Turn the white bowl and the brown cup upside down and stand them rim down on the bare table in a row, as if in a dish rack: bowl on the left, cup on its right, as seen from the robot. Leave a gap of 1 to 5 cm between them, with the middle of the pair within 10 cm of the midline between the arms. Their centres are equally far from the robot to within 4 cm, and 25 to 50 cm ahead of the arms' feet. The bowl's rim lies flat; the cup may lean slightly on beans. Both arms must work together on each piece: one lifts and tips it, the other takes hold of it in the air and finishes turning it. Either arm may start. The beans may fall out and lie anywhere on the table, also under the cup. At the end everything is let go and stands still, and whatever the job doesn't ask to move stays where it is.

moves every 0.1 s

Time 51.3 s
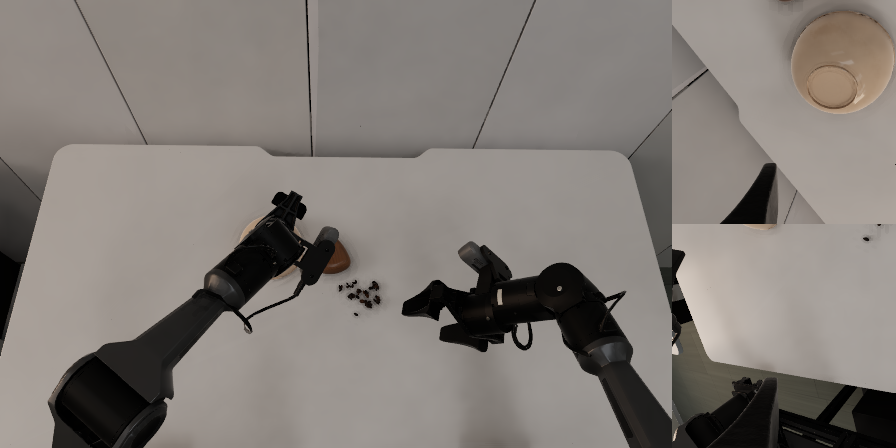C565 R536697303432573507569567474085 L478707345489587548452537421082

L501488502503498496500
L501489502503498496500
L501489503503498496500
L501488503503499496500
L501490503503499497500
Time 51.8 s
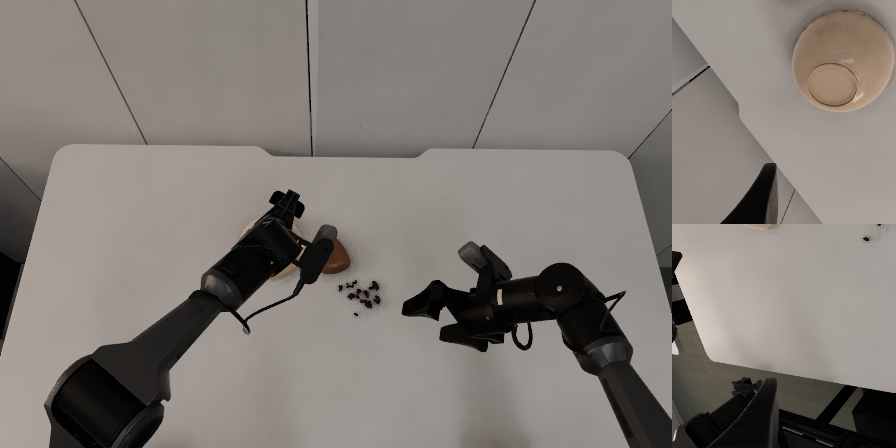C565 R536697303432573507569567474085 L478706345490587548454539420082

L502493503502500498500
L503496502
L502498502
L502498502
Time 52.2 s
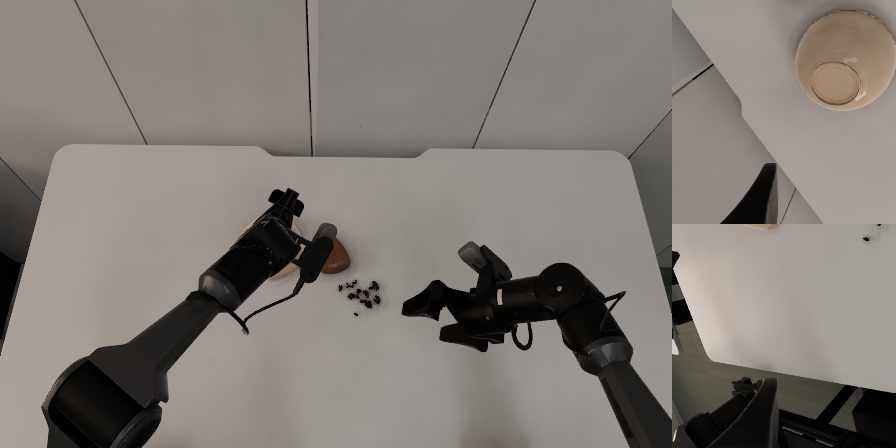C565 R536697303432573507569567474085 L478705345491587549455540420082

L502498502
L501498501
hold
hold
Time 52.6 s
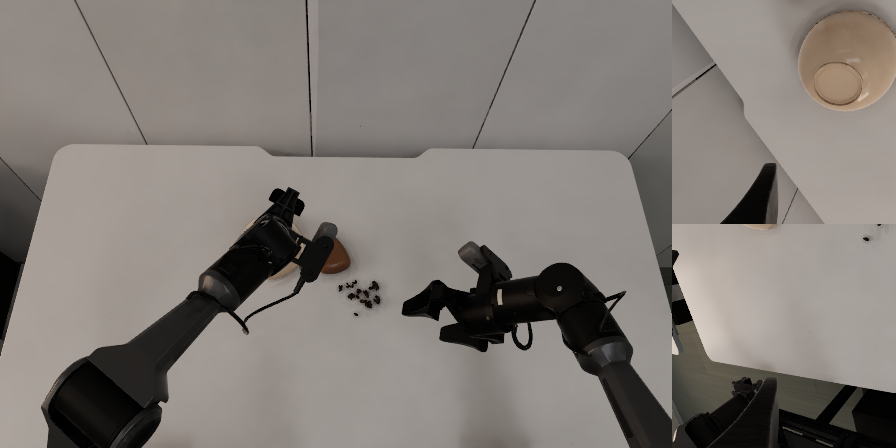C565 R536697303432573507569567474085 L478705346491587549455541421082

hold
hold
hold
hold
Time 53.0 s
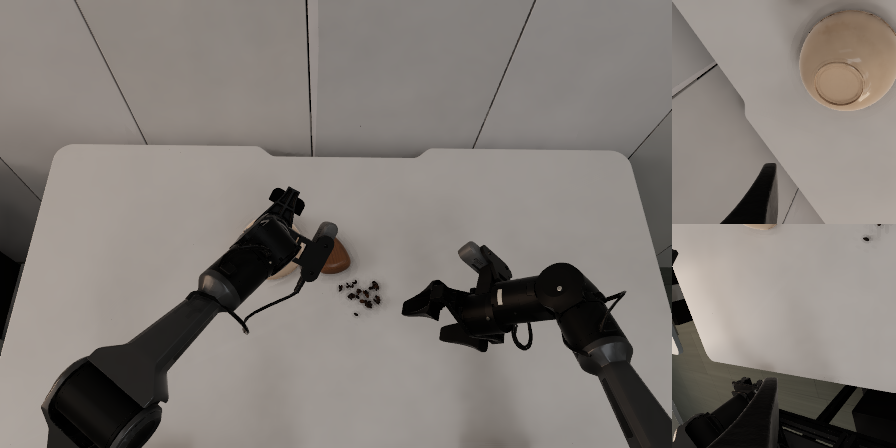C565 R536697303432573507569567474085 L478705346491586549455541421082

hold
hold
hold
hold
